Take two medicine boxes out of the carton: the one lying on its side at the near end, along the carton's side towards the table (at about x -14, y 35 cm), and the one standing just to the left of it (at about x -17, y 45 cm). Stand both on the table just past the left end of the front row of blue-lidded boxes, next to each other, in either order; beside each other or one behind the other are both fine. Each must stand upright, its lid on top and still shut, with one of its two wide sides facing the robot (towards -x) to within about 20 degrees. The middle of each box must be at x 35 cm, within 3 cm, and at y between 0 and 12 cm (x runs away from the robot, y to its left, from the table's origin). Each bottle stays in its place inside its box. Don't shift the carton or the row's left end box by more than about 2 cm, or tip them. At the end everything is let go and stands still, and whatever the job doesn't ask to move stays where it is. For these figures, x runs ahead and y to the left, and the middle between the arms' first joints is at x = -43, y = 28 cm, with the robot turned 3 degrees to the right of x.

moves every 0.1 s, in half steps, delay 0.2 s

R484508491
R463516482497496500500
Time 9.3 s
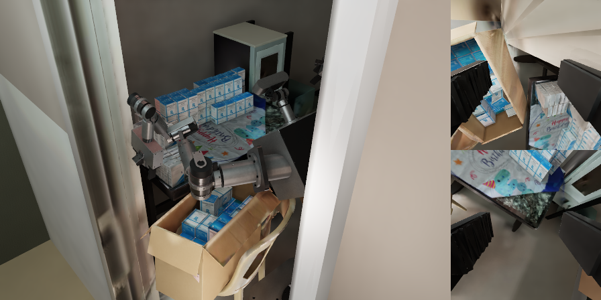C534 R613698710462580546531465588072e673689708 L425727555482596521435472571072e448705586

R433532467495494496500
R407544455492494494500
R398550450494492492500
R396552449495492490500
R398552448493494489500e440402484
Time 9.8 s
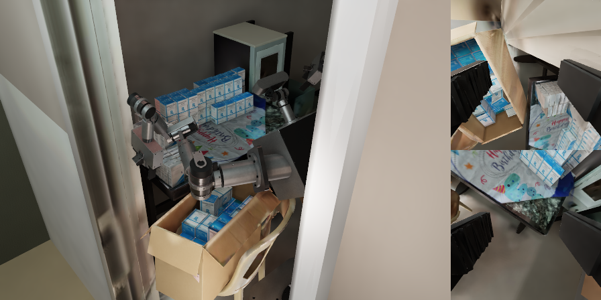C534 R592706701462582541527467591072e668678707 L425727555482596521435472571072e448705586

R395552448492494491500e422402481
R396552446494492492500
R400552445495490493500
R400552439494486495500
R404554434491484495500
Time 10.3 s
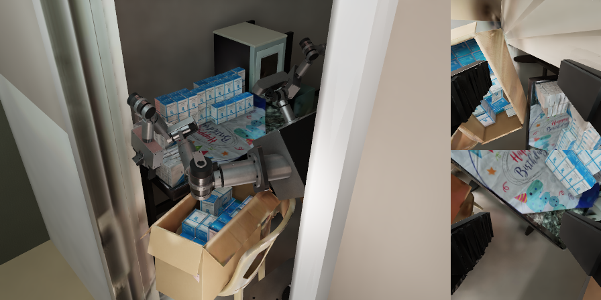C534 R564721687465587534518470594072e647657703 L425727555482596521435472571072e448705586

R406552428490480497500
R409552425491478498500
R414552422490476499500e405498480
R417550419492474501500
R421548417490472502500
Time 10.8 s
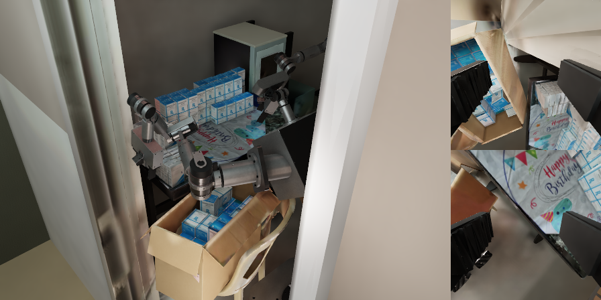C534 R539734667462590520498477597072e619652699 L425727555482596521435472571072e448705586

R423550411489468504500
R424552407489464504500
R425550403488462505500
R431548402486462507500
R432548401486462507500
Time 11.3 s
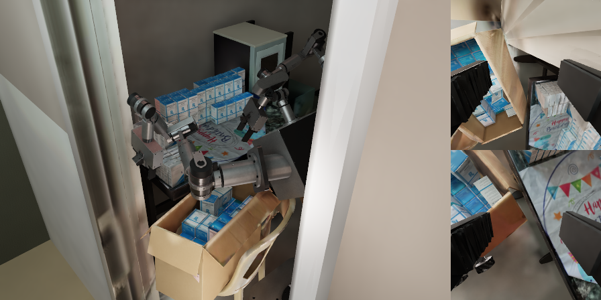C534 R518748643455589499467485593072e596659694 L425727555482596521435472571072e448705586

R431550402488462505500
R431550399486460507500
R432548401486462507500
R431548402486462507500
R432548404486462507500
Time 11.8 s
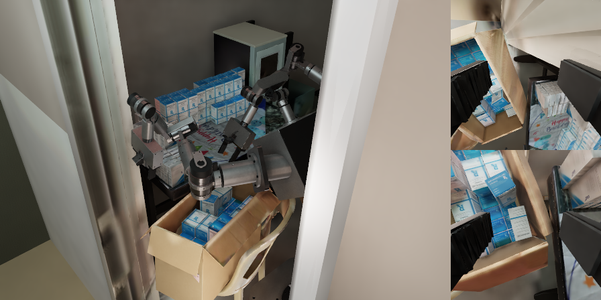C534 R499761616455585472434490575072e578678689 L425727555482596521435472571072e448705586

R434548408488464505500
R452534433490476502500
R470520459493486502500
R484508481496494502500
R491498498
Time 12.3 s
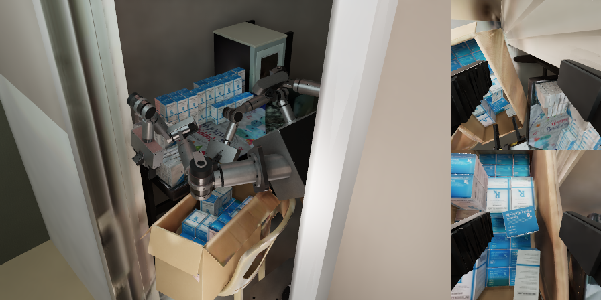C534 R485772594463580452415492553072e565699679 L425727555482596521435472571072e448705586

R495496503
R495496503
R493496505
R493496505
R496498505
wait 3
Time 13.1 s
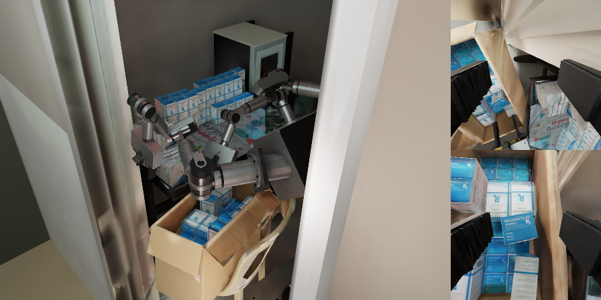C534 R484772594463579451415493553072e565704679 L425727555482596521435472571072e448705586

hold
R504516495498492509500
R508532491499484517500
R516558487499474523500
R519576484498468530500
R512568489497482519500
R507558498497494503500
R494528500
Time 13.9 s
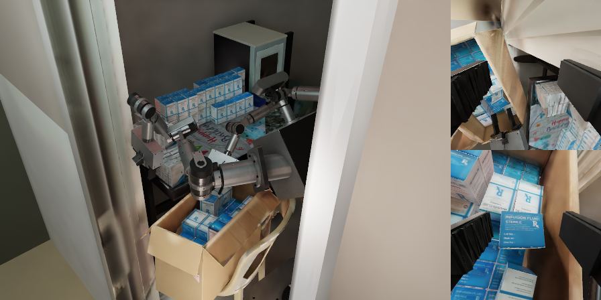C534 R487787591459570442409476535072e568716682 L425727555482596521435472571072e448705586

R488510505498500496500
R489510504496500492500
R490516502495500488500
R500518497495500490500
R510518495498500493500
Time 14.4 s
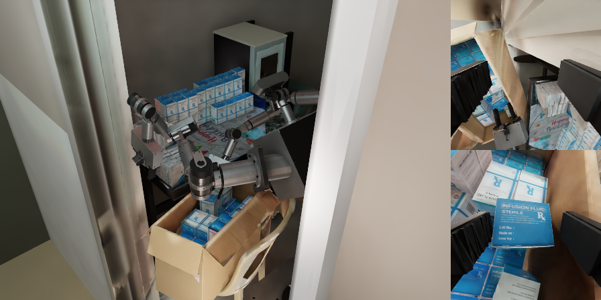C534 R485791592464571439408481534072e569723680 L425727555482596521435472571072e448705586

R521516491502500501500
R527514489502500510500
R525512492502498507500
R517508496503500503500
R507502498
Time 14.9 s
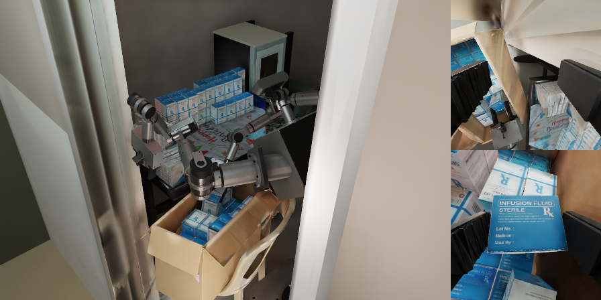C534 R489794589462569439408479534072e569725680 L425727555482596521435472571072e448705586

R503502500
hold
hold
hold
hold
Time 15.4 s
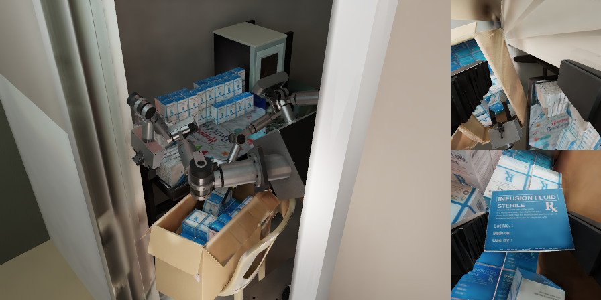C534 R490795588461570440408479534072e570724681 L425727555482596521435472571072e448705586

R500500500500500500495
R500500500500500500495
R501500498500500500493
R500500500500500500495
R502482501500500500493
R503466500500500500495
R502430501500500500495
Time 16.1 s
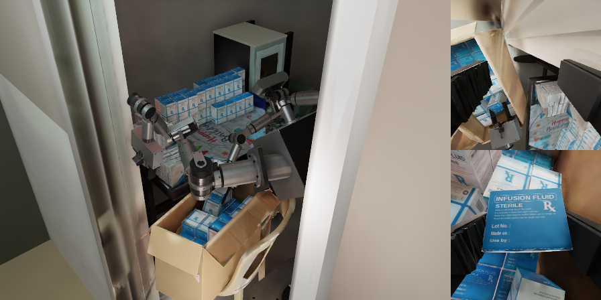C534 R491795589462570440408479534068e570722682 L425727555482596521435472571072e448705586

R500400500499500502506
R498386506
R500382513
R499384517
R496388523
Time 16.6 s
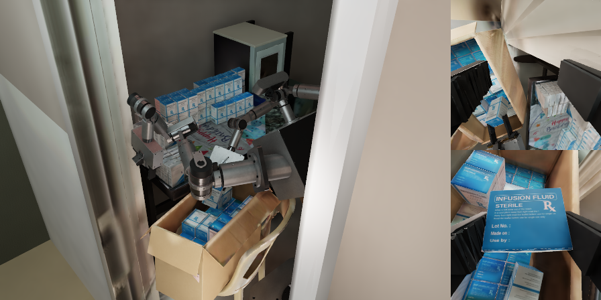C534 R492770590462570440408479534068e570708686 L425727555482596521435472571072e448705586

R497422519
R498452512
R499476504
R499494502
hold
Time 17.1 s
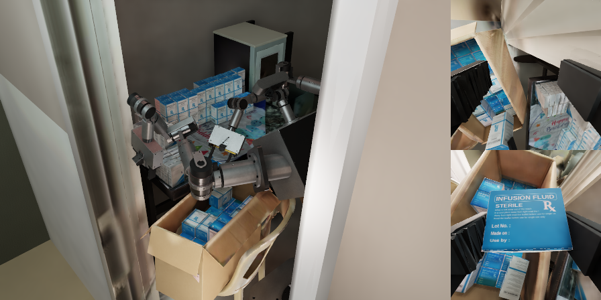C534 R491752594461570440408478534068e572697689 L425727555482596521435472571072e448705586

hold
R499500517500508500500
R499500536498514499500
R498498577497528497500
R496498610496544499500
R499500622496548499500
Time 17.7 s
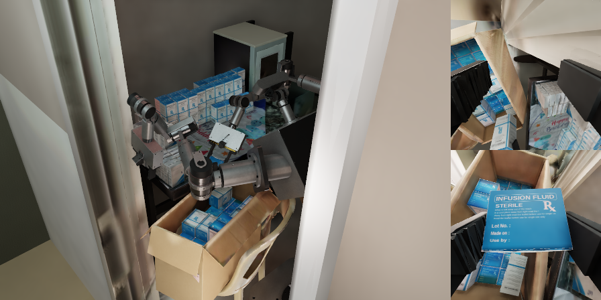C534 R491751602455569443413481546068e577694694 L425727555482596521435472571072e448705586

R499500628496548499500
R496498632496548499500
R494496628496548499500
R491504626494548498500
R489506624494548498500
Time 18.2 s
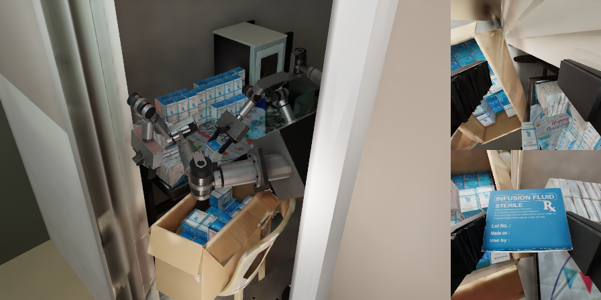C534 R489752637435568467444486582068e592684705 L425727555482596521435472571072e448705586

R484508625496548499500
R480510622496548499500
R478516623496548499500
R476520618496546499500
R473524616494546498500
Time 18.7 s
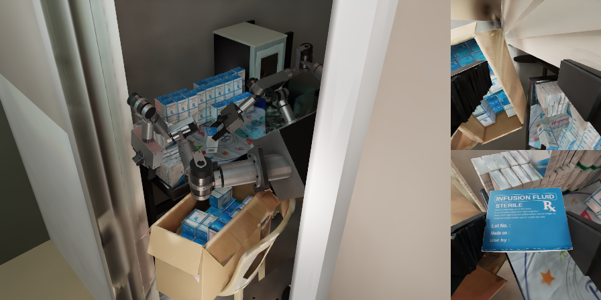C534 R485754671427568497487491599068e597680707 L425727555482596521435472571072e448705586

R469526618494546498500
R470530616494546498500
R467530616494546498500
R470532613494546498500
R470532613494546498500
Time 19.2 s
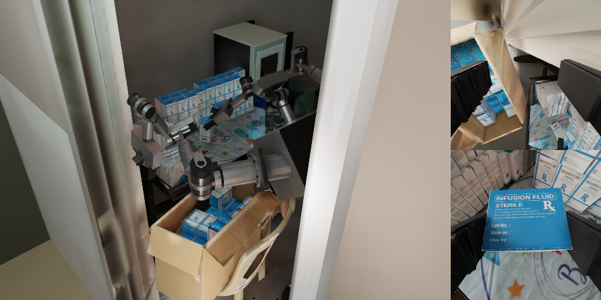C534 R476761704433570525532496595068e591685704 L425727555482596521435472571072e448705586

R467532611494544498500
R469532608494544498500
R475536579497530497500
R478536557498518499500
R482536537497510500500
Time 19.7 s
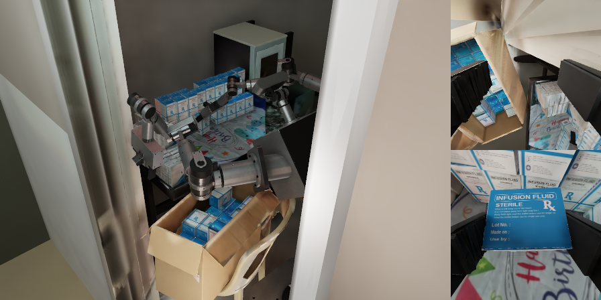C534 R468769732449572546566499576068e577695694 L425727555482596521435472571072e448705586

R487536525
R491526514
R495518509
R497508503500500500514
R500504500500500500505
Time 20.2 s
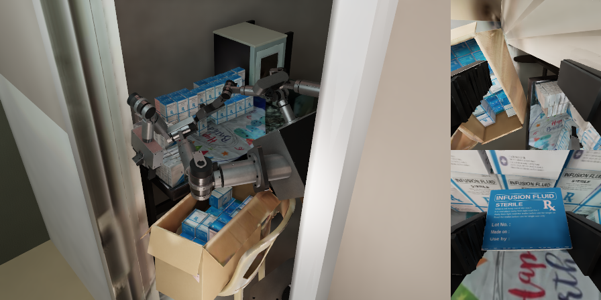C534 R464775739450573547569500573068e570704686 L425727555482596521435472571072e448705586

hold
hold
hold
hold
R504488495
R509478492
